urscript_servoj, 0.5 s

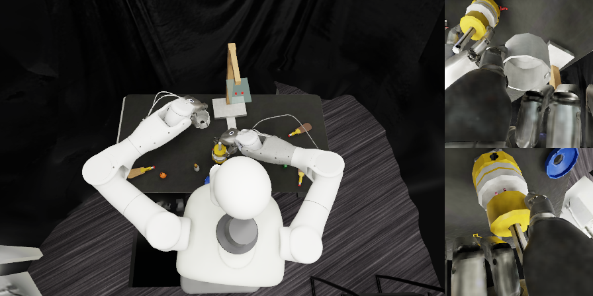R joints 90 -26 -23 94 -86 12 -10, 413 72 136, -15 20 -97, -80 -60 0, 60, tips -48 -67 203, -46 -139 202, -17 -80 100, 3 -81 93, 21 -87 83. L joints 86 -58 7 101 -89 39 -20, 504 187 284, 1 -2 -100, 99 -16 1, 69, tips -44 65 201, -45 149 201, -13 80 100, 8 81 93, 26 87 83. Camera 1 43 1275, 35 2 -94, 9 -100 1
servoj([1.5665, -0.4624, -0.3982, 1.6319, -1.5057, 0.2157, -0.1739]) # right
rq_move(93) # right
set_thumb([-0.048, -0.067, 0.203]) # right
set_index([-0.046, -0.139, 0.202]) # right
set_middle([-0.017, -0.080, 0.100]) # right
set_ring([0.003, -0.081, 0.093]) # right
set_little([0.021, -0.087, 0.083]) # right
servoj([1.5015, -1.0096, 0.1221, 1.7703, -1.5570, 0.6845, -0.3408]) # left
rq_move(69) # left
set_thumb([-0.044, 0.065, 0.201]) # left
set_index([-0.045, 0.149, 0.201]) # left
set_middle([-0.013, 0.080, 0.100]) # left
set_ring([0.008, 0.081, 0.093]) # left
set_little([0.026, 0.087, 0.083]) # left

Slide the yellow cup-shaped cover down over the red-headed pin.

servoj([1.5521, -0.4573, -0.4066, 1.6193, -1.5180, 0.2016, -0.1705]) # right
rq_move(210) # right
rq_move(188) # left
